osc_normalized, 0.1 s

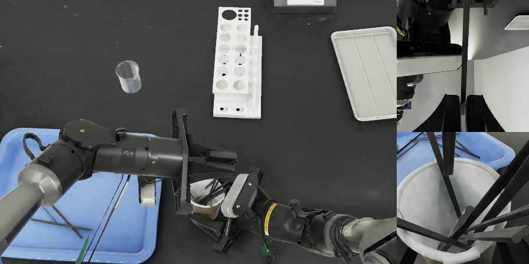R 311 22 44, 37 83 -41, 91 -41 -2, 54. L 314 -10 203, 10 -91 -39, 100 9 3, 3. Camera 5 -3 862, 48 5 -87, 4 -100 -4

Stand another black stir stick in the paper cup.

[0.000, 0.000, 0.000, 0.000, 0.000, 0.000, -0.11, -0.004, 0.019, -0.057, 0.001, 0.004, 0.005, 0.98]
